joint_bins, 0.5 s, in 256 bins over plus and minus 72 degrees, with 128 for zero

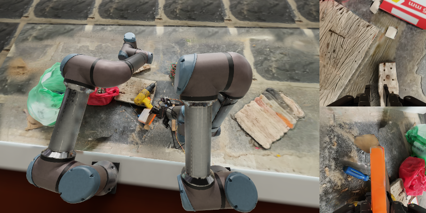R joints 96 -34 139 -215 -48 40, 382 67 185, 20 69 -70, 36 61 70, 27. L joints 78 -16 53 -124 -88 57, 820 240 90, -4 4 -100, 93 36 -3, 24. Camera 91 -6 1067, 36 2 -93, 4 -100 -1

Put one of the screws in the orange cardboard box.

128 128 128 128 128 128 0 131 111 166 116 137 145 71
